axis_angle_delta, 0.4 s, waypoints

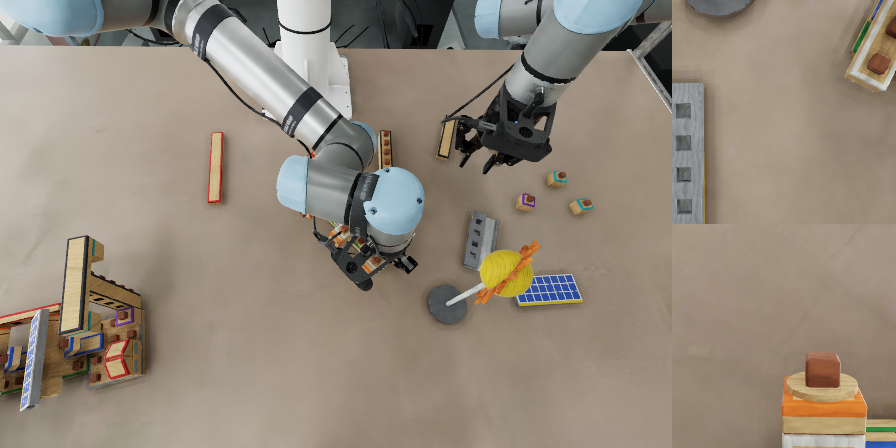R 577 156 79, -15 17 -97, -78 -63 1, 32. L 457 321 223, 0 0 -100, -40 -92 0, 42. Camera 800 5 697, -43 7 -90, 6 100 5

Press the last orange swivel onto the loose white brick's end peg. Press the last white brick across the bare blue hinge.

right position: 0.1 -0.2 0.3; rotation: -0.83 -0.34 -0.44 0.1; gripper: 0.0
left position: 0.0 0.0 0.0; gripper: 4.2
